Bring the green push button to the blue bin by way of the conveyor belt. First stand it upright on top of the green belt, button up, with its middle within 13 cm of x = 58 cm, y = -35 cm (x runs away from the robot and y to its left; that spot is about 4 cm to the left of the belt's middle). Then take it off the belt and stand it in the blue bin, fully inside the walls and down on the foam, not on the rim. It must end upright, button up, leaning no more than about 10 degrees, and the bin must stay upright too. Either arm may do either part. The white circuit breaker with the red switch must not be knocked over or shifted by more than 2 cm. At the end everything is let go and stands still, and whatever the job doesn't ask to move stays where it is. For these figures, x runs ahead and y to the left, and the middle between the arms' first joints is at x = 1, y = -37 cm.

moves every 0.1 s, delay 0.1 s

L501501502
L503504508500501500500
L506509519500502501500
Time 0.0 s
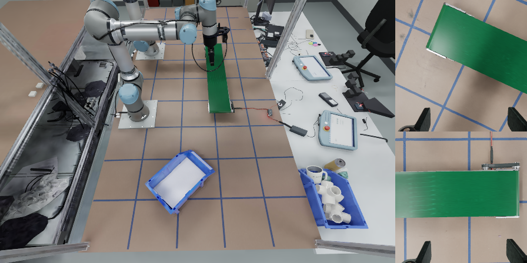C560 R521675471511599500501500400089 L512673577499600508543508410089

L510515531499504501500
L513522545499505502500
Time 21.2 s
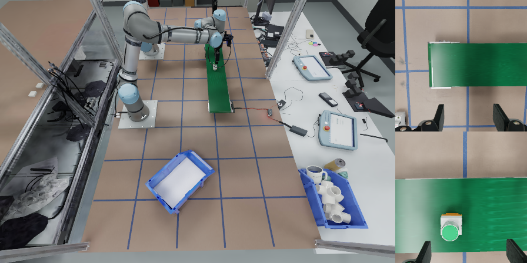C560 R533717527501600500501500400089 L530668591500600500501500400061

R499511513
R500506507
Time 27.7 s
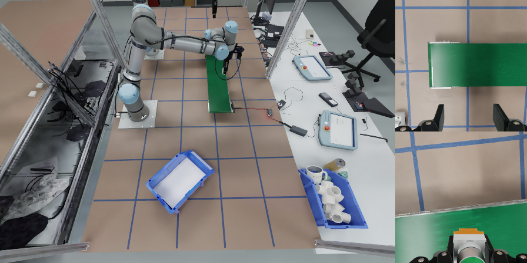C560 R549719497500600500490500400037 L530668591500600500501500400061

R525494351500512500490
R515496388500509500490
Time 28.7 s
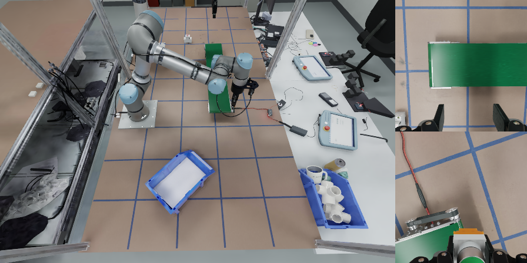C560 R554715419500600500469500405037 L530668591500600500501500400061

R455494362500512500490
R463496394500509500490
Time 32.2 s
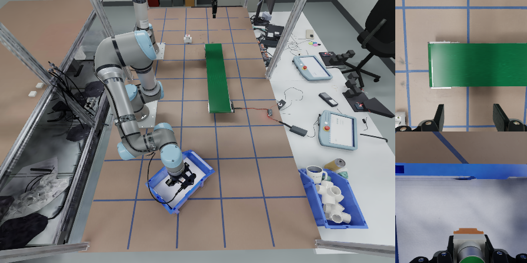C560 R474729307500600500431500428037 L530668591500600500501500400061

R497542505
R498523503
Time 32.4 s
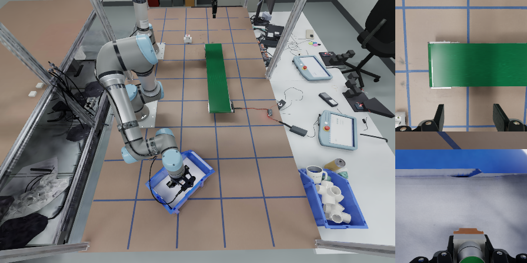C560 R473738307500600500430500428037 L530668591500600500501500400061

R499512502
R500506501
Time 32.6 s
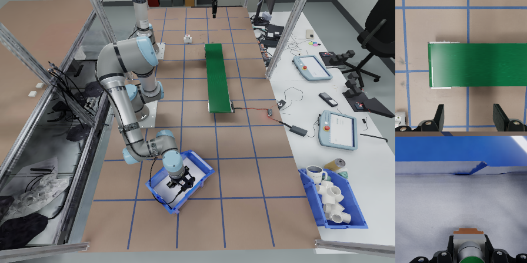C560 R473742308500600500430500428037 L530668591500600500501500400061

R500503501
hold
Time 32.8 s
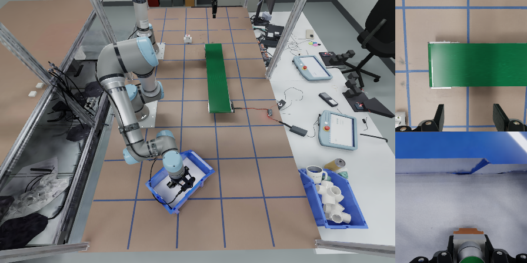C560 R473742308500600500430500429037 L530668591500600500501500400061

hold
hold
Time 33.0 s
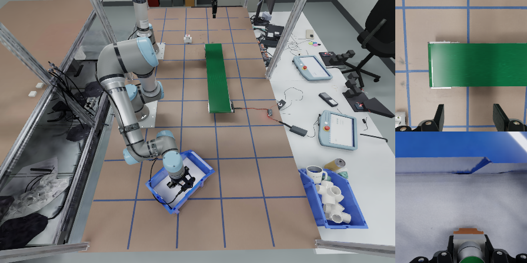C560 R473743308500600500430500429037 L530668591500600500501500400061

hold
R500504500
R500509500
R500510500
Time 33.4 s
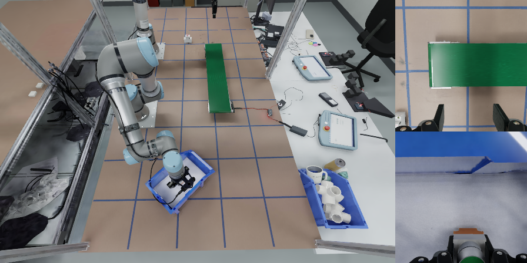C560 R473743308500600500430500429037 L530668591500600500501500400061

R500510500
R500508500
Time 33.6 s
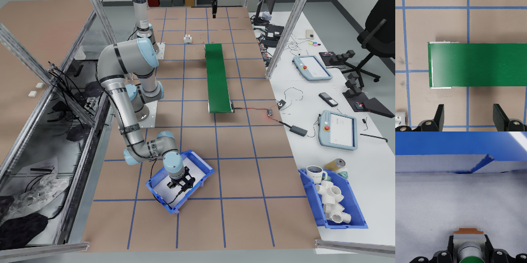C560 R473744308500600500430500429037 L530668591500600500501500400061

R500506500
R500504500500500500523
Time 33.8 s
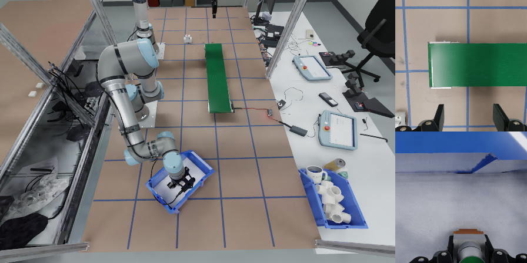C560 R473745308500600500430500429037 L530668591500600500501500400061

R500503500500500500523
R500502500500500500523
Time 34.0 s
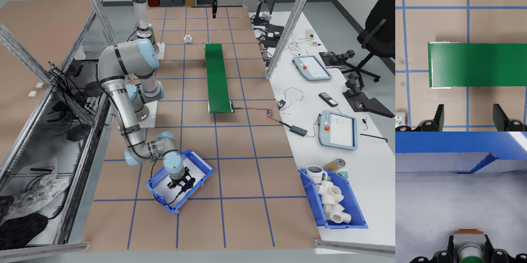C560 R473746308500600500430500429037 L530668591500600500501500400061

R500502500500500500523
R500501500500500500516
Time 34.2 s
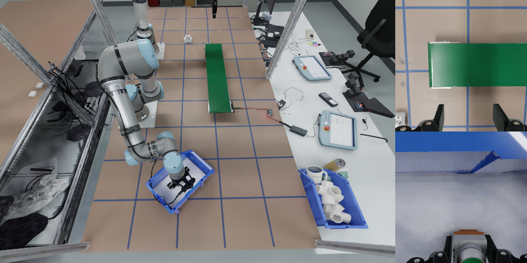C560 R473746308500600500430500429051 L530668591500600500501500400061

hold
hold
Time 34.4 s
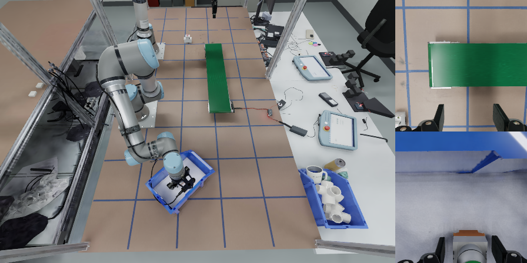C560 R473746308500600500430500429060 L530668591500600500501500400061

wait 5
R500490500
R500480500
R500460500
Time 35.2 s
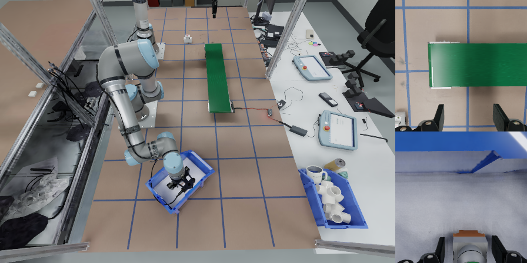C560 R473746308500600500430500429060 L530668591500600500501500400061

R500442499
R500427499
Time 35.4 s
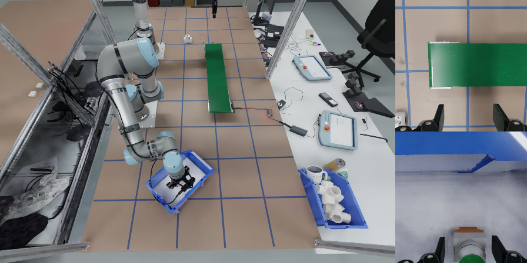C560 R473742308500600501430500429060 L530668591500600500501500400061

R500417500
R500415500
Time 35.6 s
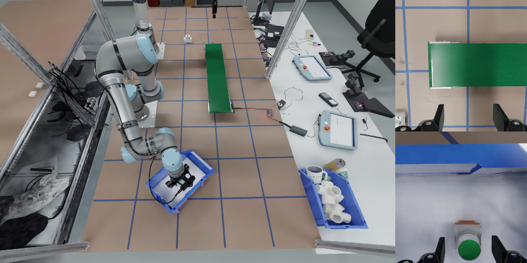C560 R473734308500600501430500429060 L530668591500600500501500400061

R500417500
R500437500
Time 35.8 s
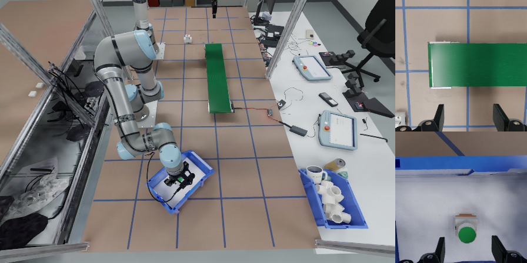C560 R473724308500600501430500429060 L530668591500600500501500400061

R500457500
R500475500
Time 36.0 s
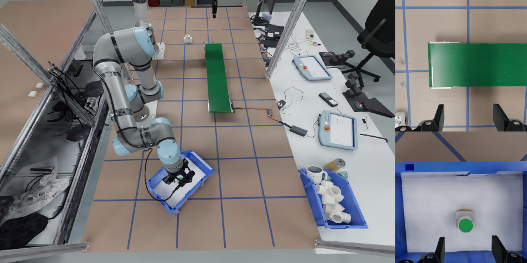C560 R473716308500600501430500429060 L530668591500600500501500400061

R500486500
R500493500
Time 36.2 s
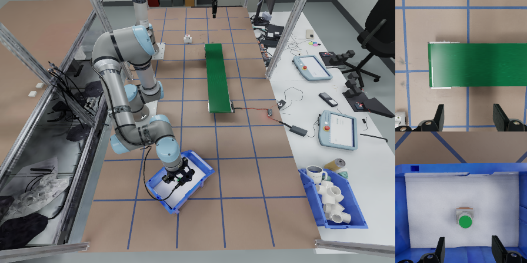C560 R473712308500600500430500429060 L530668591500600500501500400061

hold
R500502500
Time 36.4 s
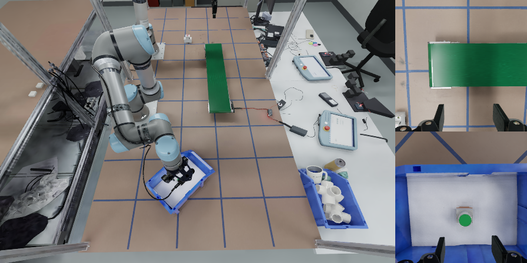C560 R473710308500600500430500429060 L530668591500600500501500400061

R500504500
R500505500
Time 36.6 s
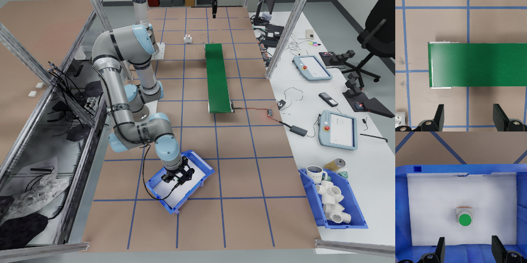C560 R473710308500600500430500429060 L530668591500600500501500400061

R500505500
R500504500
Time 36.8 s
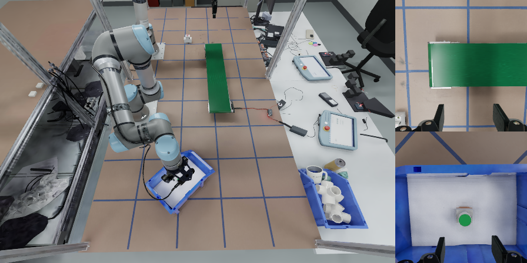C560 R473710308500600500430500429060 L530668591500600500501500400061

R500503500
R500502500
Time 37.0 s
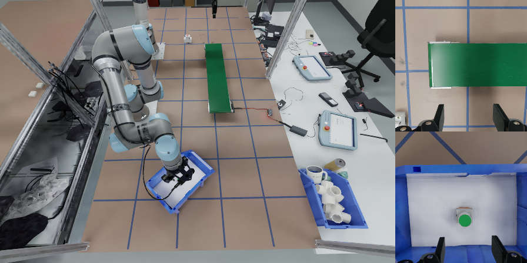C560 R473711308500600500430500429060 L530668591500600500501500400061

hold
hold
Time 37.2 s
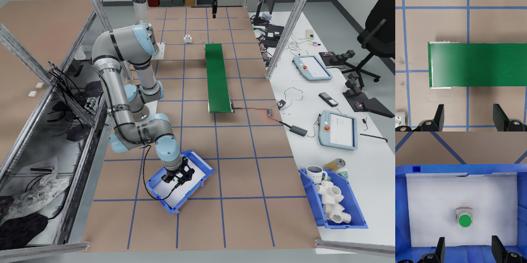C560 R473711308500600500430500429060 L530668591500600500501500400061

hold
hold
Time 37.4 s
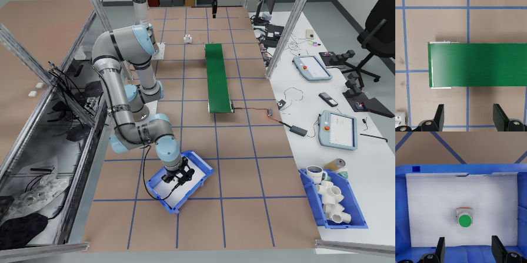C560 R473711308500600500430500429060 L530668591500600500501500400061

hold
hold
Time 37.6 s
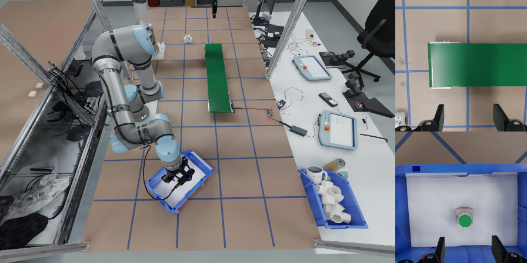C560 R473712308500600500430500429060 L530668591500600500501500400061

hold
hold
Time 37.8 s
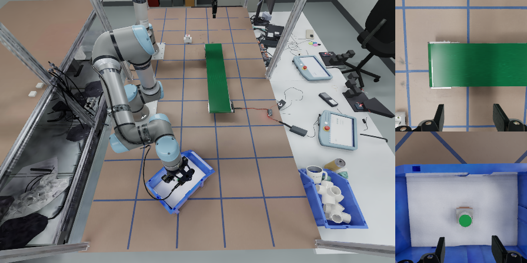C560 R473711308500600500430500429060 L530668591500600500501500400061

hold
hold
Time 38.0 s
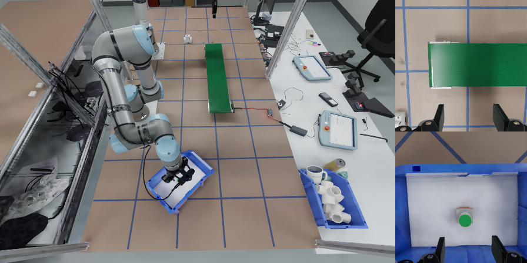C560 R473711308500600500430500429060 L530668591500600500501500400061

hold
hold
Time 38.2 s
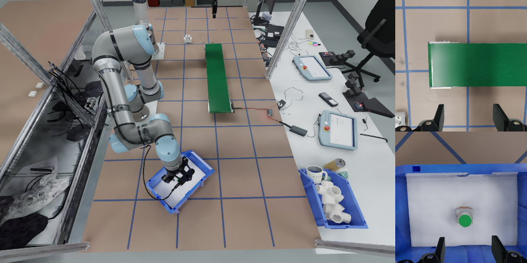C560 R473711308500600500430500429060 L530668591500600500501500400061

hold
hold
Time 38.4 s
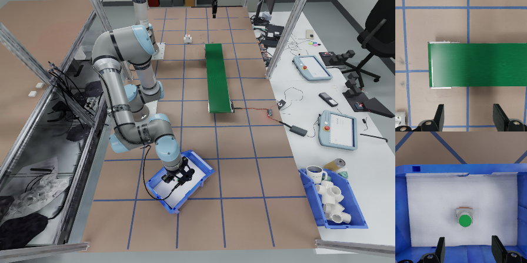C560 R473711308500600500430500429060 L530668591500600500501500400061

done
